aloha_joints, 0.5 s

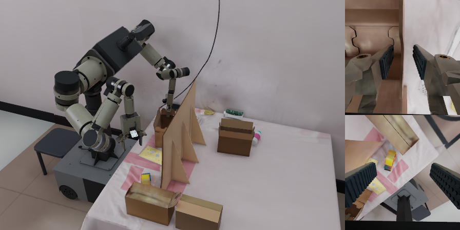R joints -148 -61 47 105 88 -132 -65, 329 -438 382, -1 -1 -100, -69 -72 2, 76. L joints -1 86 123 81 -34 -121 -50, 264 223 139, -11 -2 -99, -20 98 1, 29. Camera 886 -1413 1325, -28 78 -56, 94 34 0
[-0.018, 1.504, 2.146, 1.407, -0.589, -2.111, -0.877, 0.39, -2.578, -1.073, 0.815, 1.837, 1.539, -2.312, -1.136, 1.00]

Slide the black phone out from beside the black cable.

[-0.070, 1.521, 2.110, 1.449, -0.606, -2.209, -0.899, 0.70, -2.578, -1.073, 0.815, 1.837, 1.539, -2.312, -1.136, 1.00]
